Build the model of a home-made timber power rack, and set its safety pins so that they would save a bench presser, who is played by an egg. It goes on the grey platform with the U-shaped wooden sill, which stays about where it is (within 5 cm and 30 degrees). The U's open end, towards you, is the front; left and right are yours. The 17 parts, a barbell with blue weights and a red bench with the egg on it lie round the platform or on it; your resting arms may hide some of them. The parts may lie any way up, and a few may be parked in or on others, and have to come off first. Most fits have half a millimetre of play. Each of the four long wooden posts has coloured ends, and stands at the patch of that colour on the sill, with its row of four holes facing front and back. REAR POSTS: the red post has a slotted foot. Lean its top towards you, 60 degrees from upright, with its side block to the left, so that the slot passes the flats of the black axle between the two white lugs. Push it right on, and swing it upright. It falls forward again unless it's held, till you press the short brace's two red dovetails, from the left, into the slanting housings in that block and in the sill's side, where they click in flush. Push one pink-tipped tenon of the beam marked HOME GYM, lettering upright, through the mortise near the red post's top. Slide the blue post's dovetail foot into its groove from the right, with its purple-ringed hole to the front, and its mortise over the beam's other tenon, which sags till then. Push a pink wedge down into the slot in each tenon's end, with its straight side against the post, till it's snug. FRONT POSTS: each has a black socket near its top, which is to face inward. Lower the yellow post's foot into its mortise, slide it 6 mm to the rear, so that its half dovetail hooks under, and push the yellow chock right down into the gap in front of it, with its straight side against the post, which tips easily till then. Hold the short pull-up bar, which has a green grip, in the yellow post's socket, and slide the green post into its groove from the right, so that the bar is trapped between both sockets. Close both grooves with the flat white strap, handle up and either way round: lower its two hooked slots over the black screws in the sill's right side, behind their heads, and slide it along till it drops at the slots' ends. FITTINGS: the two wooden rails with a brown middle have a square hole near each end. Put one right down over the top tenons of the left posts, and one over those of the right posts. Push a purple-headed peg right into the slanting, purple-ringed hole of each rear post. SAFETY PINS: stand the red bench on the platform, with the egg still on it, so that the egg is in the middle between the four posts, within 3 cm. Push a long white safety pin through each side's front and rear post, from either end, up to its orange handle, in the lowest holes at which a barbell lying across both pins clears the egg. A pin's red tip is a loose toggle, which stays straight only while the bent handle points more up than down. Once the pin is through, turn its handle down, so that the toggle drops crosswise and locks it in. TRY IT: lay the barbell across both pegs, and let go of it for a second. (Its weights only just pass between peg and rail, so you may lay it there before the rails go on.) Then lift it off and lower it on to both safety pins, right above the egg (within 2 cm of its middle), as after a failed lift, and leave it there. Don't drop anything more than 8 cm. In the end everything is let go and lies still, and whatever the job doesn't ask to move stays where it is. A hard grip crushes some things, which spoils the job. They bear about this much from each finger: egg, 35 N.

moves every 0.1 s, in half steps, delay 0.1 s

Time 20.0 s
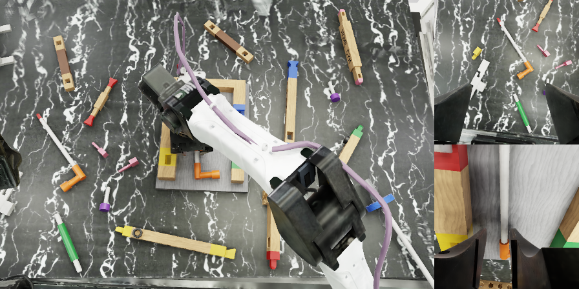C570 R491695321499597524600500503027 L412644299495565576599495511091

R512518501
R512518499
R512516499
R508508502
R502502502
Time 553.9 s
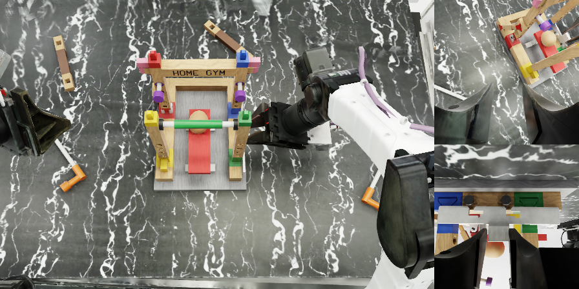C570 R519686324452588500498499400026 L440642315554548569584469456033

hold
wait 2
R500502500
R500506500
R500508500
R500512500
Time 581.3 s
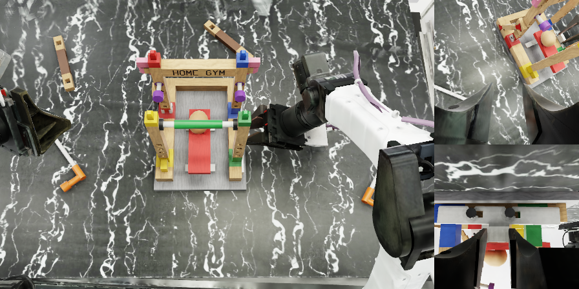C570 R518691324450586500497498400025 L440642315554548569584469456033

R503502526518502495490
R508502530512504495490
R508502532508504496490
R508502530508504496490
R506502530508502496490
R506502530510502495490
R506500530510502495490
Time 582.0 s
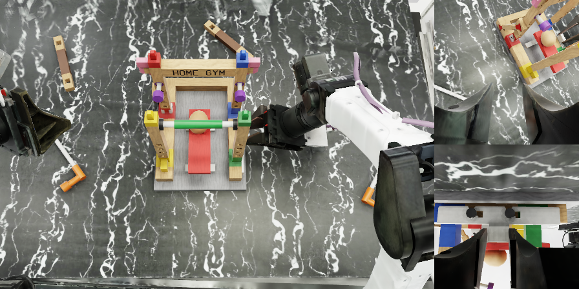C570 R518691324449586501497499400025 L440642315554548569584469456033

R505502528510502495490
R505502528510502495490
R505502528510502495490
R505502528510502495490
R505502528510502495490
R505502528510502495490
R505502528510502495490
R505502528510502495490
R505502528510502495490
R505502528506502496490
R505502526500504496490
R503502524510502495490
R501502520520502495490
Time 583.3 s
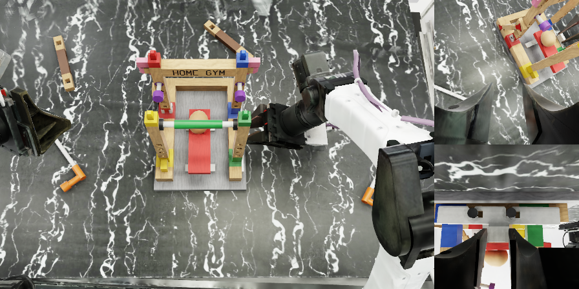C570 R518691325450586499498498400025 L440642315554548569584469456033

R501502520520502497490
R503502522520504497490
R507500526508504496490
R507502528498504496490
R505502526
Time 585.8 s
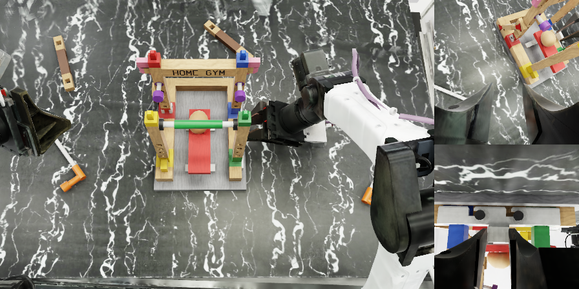C570 R518691327450587502497500400025 L440642315554548569584469456033

R505496512506502498490
R505496510506502498490
R505496510506502498490
R505496512506502498490
R505496512506502498490
R505496510506502498490
R505496510506502498490
R505496510506502498490
R504500508504500498490
R502504506502500496490
R502506500500500496490
R502508494496500496490
R502508494
R502508494
R502508494
R502508494
R502508494
R502508494
R502508494
R502508494
R502508494
R502508494
R502508494
R502508494
R502508494
R502508494
R502504498498500498514
R500500500500500500512
R500500500500500500510
R488482491499496510500
R479468485497494516500
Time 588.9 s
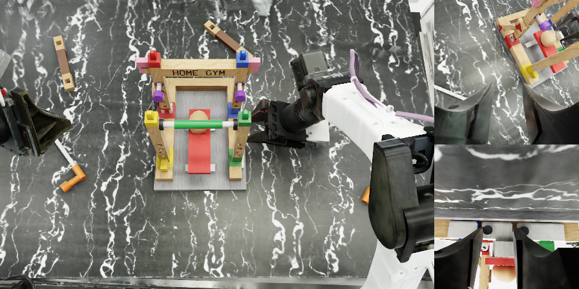C570 R522696330459591506494503400037 L440642315554548569584469456033

R475466479495492520500
R481454477493492522500
R487442475493492522500
R491432474493492522500
R493420474495490522500
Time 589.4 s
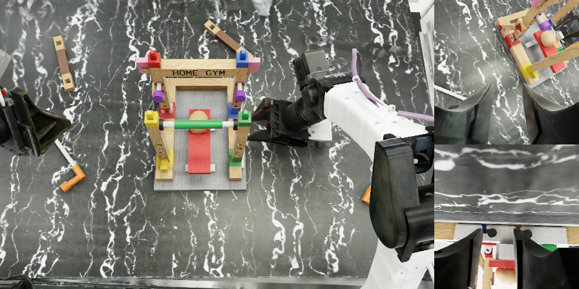C570 R524696330460592506492502400037 L440642315554548569584469456033

R491408472497488522500
R493400472497488524500
R510392465507480522500
R528392461515472517500
R544400450525462513500
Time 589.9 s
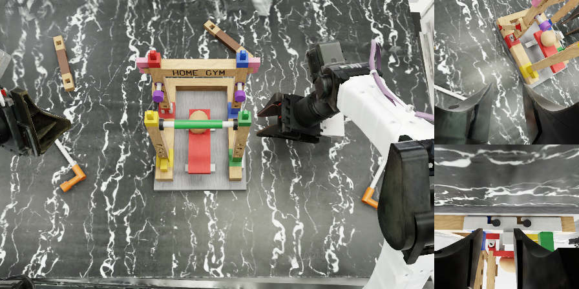C570 R531689331461592506493504400037 L440642315554548569584469456033

R549412441530454508500
R550432429532448504500
R552450419528446501500
R552462415528444497500
R550466417528444495500
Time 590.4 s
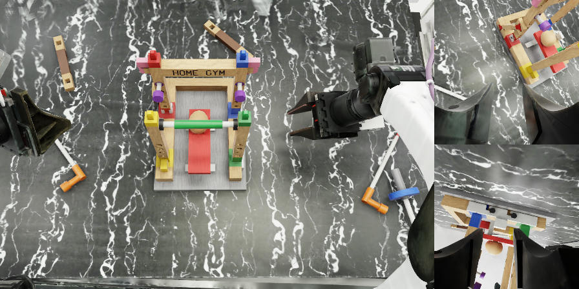C570 R548681325466592517515524404037 L440642315554548569584469456033

R548468417530442492500
R546468420530440490500
R546472420529440488500
R544476420529440486500
R542480418527440487500
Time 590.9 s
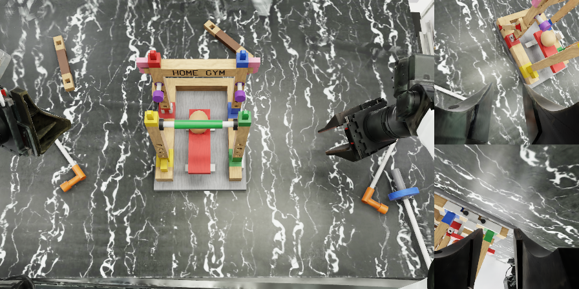C570 R562679316474594523539532414037 L440642315554548569584469456033

R540484422527440485500
R540486424525438483500
R538490424525438483500
R538492426523438481500
R536494426521438479500
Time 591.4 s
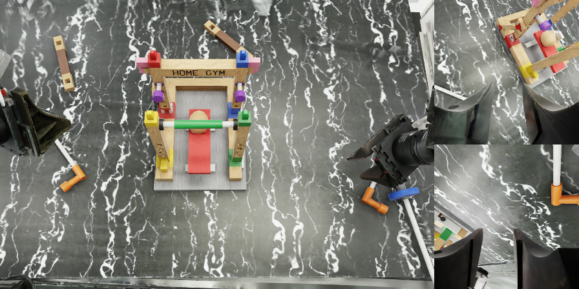C570 R576679303484595528564531430037 L440642315554548569584469456033

R534494428521438477500
R533498430519436477500
R531500430517436477500
R529502432515436475500
R527506433511436475500
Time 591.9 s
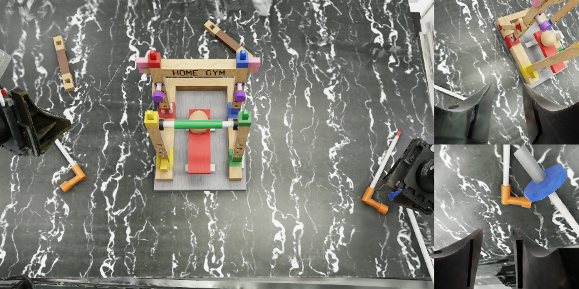C570 R589680289498595531586517453037 L440642315554548569584469456033

R525506433511436473500
R525508435507436474500
R523510437505436474500
R519512441503436474500
R517514443501438474500
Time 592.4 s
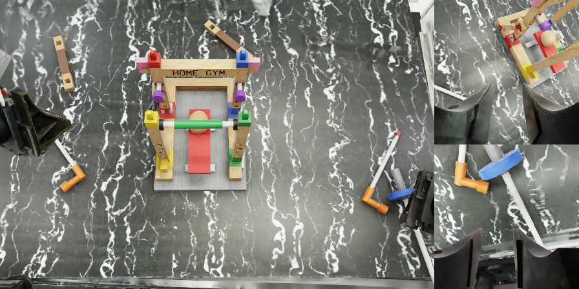C570 R599681275511595530597497476037 L440642315554548569584469456033

R502512464501448484500
R500512470501450486500
R499514476499452488500
R499518472499456490500
R495520478500458492500
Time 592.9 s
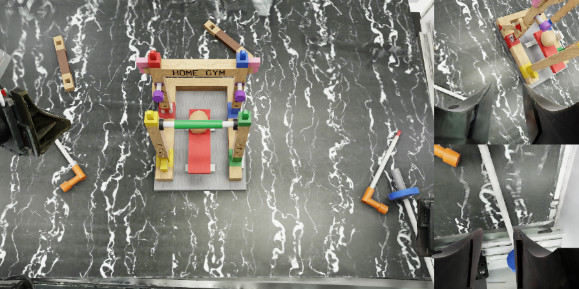C570 R604682268518594527598483493037 L440642315554548569584469456033

R491520488502462494500
R488522497504464498500
R486520501504468500500
R486518503506470502500
R484520503506472502500
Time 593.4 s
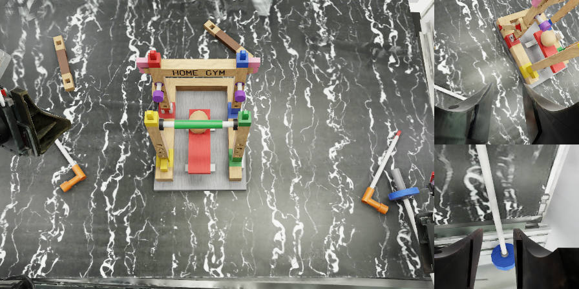C570 R607684263523594525597475505037 L440642315554548569584469456033

R484520503506472502500
R482518507506476504500
R481514511508478506500
R477512515510480507500
R475512515510482509500
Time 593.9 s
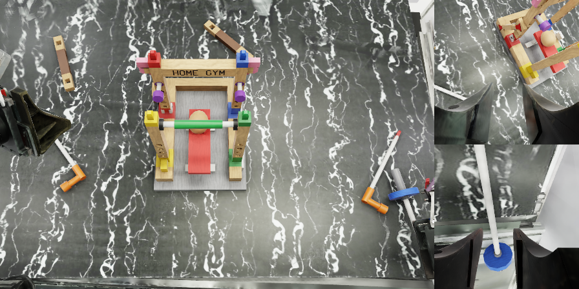C570 R608686262525594525595472510037 L440642315554548569584469456033

R473510515510482509500
R473510515511484511500
R473510515511486511500
R475508517511488511500
R479506515509490512500
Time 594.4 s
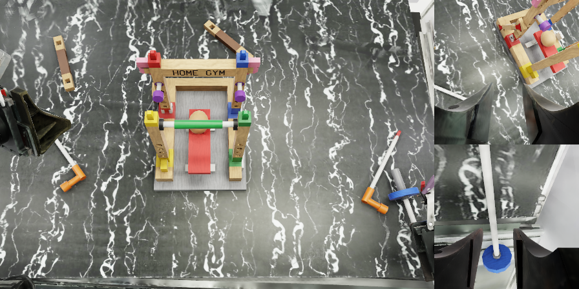C570 R607687262523593527595472514037 L440642315554548569584469456033

R483504513506494510500
R489502511504496508500
R492502504
R494500502
hold
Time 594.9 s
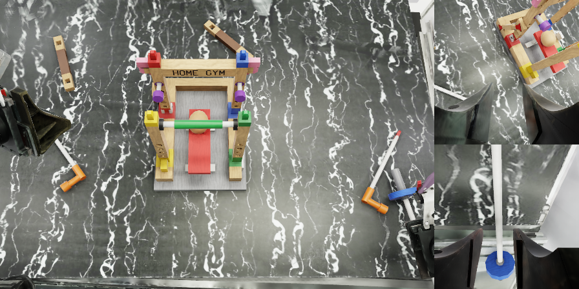C570 R605687264519593531596475516037 L440642315554548569584469456033

hold
hold
hold
hold
hold
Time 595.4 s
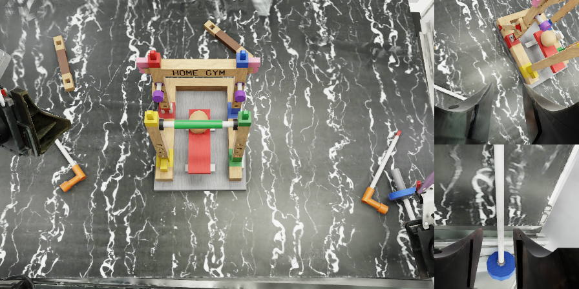C570 R605687264518594531596476516037 L440642315554548569584469456033

R504498500
R504496500
R504496500
R504496500
R504496502
R504506506
R505516510502500500500
R509524514
R509530516504498498500
R507528512
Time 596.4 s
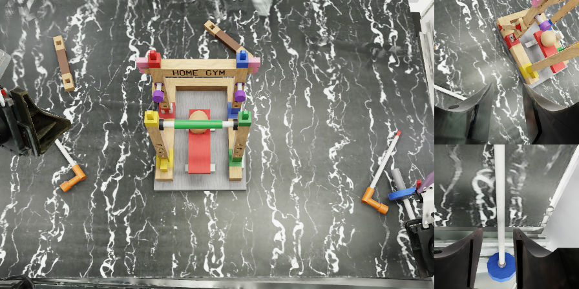C570 R605689265517594530596477516037 L440642315554548569584469456033

R505528510
R505526510
R504524508
R502528506
R502528506
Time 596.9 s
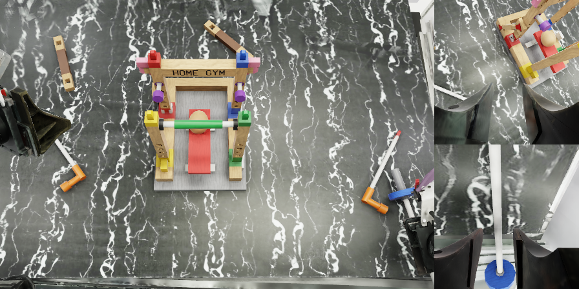C570 R606692266518594531596477516037 L440642315554548569584469456033

R500528506
R500522504
R500516504
R498512504
R496512502
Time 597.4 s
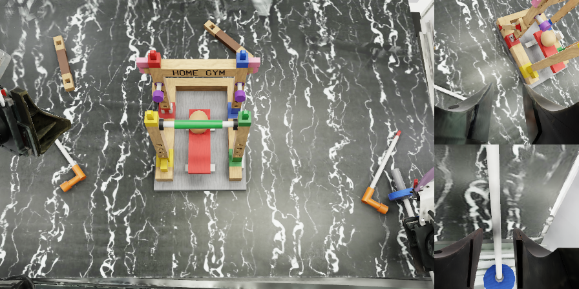C570 R607694266518593531596476516037 L440642315554548569584469456033

R496514500
R496512500
R498508500
hold
hold
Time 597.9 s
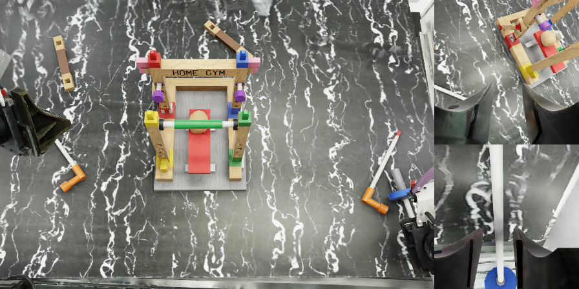C570 R607695266518593531596476516037 L440642315554548569584469456033

R498500502502500500464
R498500500500500500464
R498500500500500502476
R498498500500500500491
R498498500500500500491
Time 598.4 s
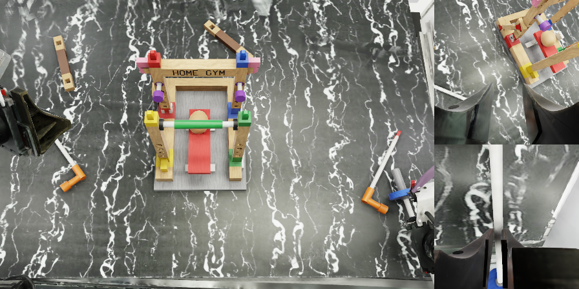C570 R607695266518593531596476516010 L440642315554548569584469456033

R498498500500500502491
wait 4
R500478500
R500458500
R500440502
R506424506
R506422504
R504426500
R500428496
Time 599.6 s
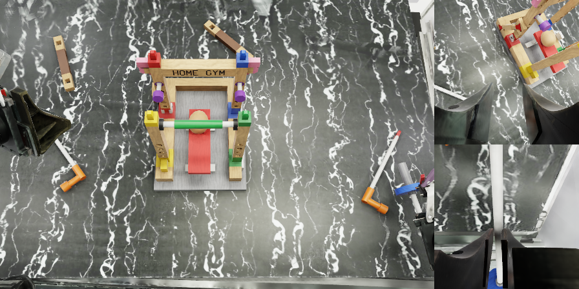C570 R606684267517593532596477517010 L440642315554548569584469456033

R498428498500498498491
R474432507502484502491
R449440517504470508491
R427450522505458512491
R417458524505452516491
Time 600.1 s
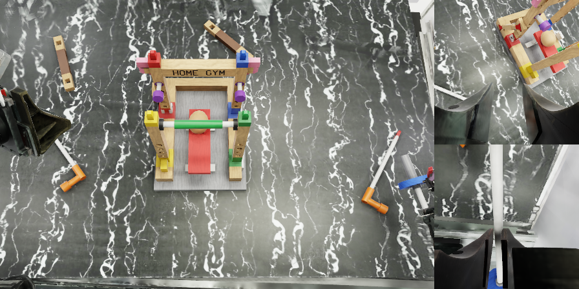C570 R601675269511593535594480526010 L440642315554548569584469456033

R413462520503450516491
R413462520503450518491
R413462518501448516491
R413462516499450516491
R411462513497450516491
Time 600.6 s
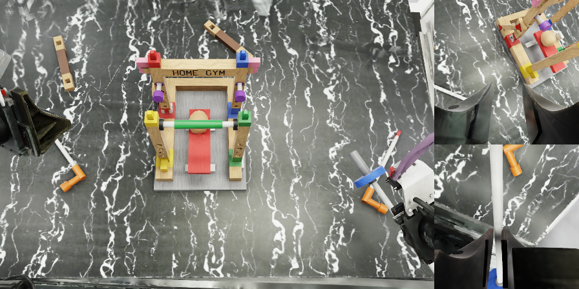C570 R584670273489593535583489555010 L440642315554548569584469456033

R410462511493450516491
R412464508491452514491
R412464506489452515491
R412466506487454511491
R412466508484456509491
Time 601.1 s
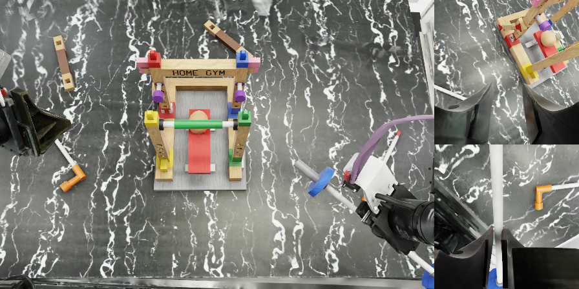C570 R567665275471593522559500580010 L440642315554548569584469456033

R411472513484458505491
R411476515484462503491
R434480509488476503491
R435486513492478500491
R431490516494478498491
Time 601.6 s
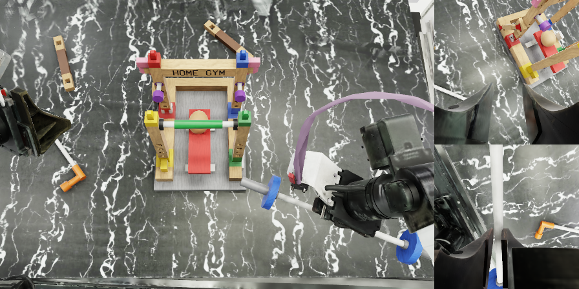C570 R551662278466594504536509593010 L440642315554548569584469456033

R425492518494476496491
R419498524498476494491
R422504532502480494491
R418508536506480494491
R442504535508488494491
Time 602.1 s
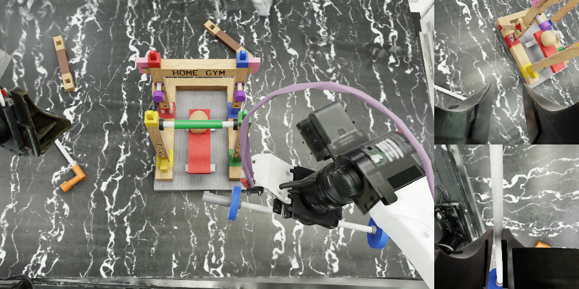C570 R533665279469594489514516598010 L440642315554548569584469456033

R442510537512490493491
R438514535514490493491
R424520538514486493491
R438514533512490495491
R440518537514492497491
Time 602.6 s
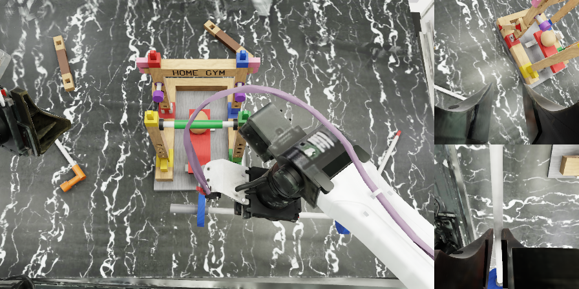C570 R521670281473595486504515599010 L440642315554548569584469456033

R438522535518492499491
R424530536518490499491
R436524531516492499491
R436528535518494501491
R438530537520496503491
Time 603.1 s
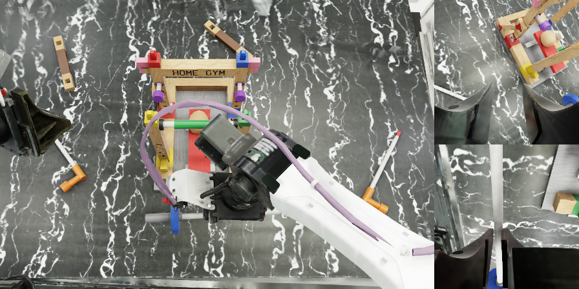C570 R511677282476596486497513599010 L440642315554548569584469456033

R432534536520494503491
R438532531518494503491
R449530531516496503491
R462524532516500503491
R469522530516502503491
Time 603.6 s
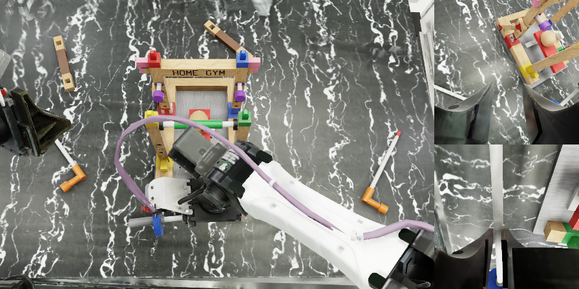C570 R503684284475596489492509599010 L440642315554548569584469456033

R475524525514502501491
R479522521512500501491
R487524517510500499491
R491526512508502498491
R495528510508502496491
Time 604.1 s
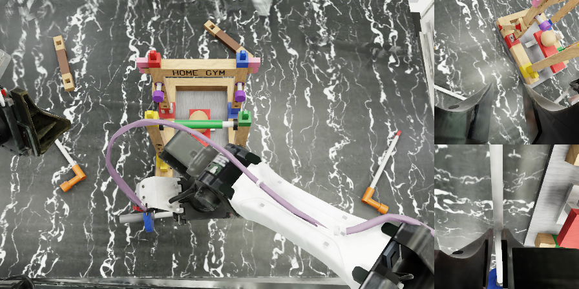C570 R498687286473596493490505599010 L440642315554548569584469456033

R495528510508502496491
R497524510508502496491
R499518512506502498491
R501512512506502498491
R503510510506502498491
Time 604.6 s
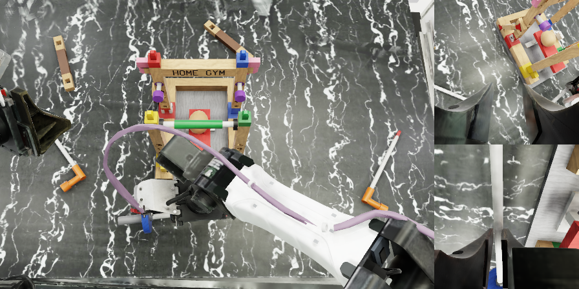C570 R497689286473596493490504599010 L440642315554548569584469456033

R505510510506502496491
R504510508506502496491
R504508508504502496491
R504506506
R502502504
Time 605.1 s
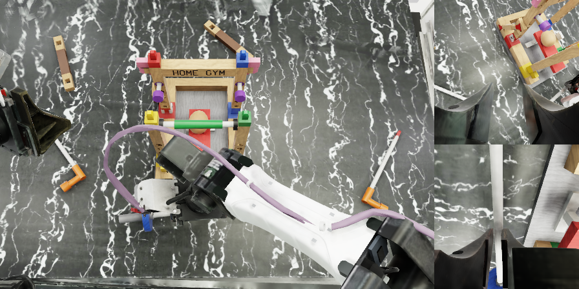C570 R497691287474596495490503600010 L440642315554548569584469456033

hold
hold
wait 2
R500506498
R500512498
R498518500
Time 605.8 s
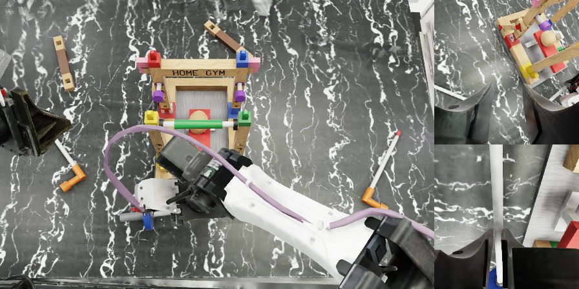C570 R498691287475597496491502600010 L440642315554548569584469456033

R498520500
R498520500
R498518500
R498514500
R496508502
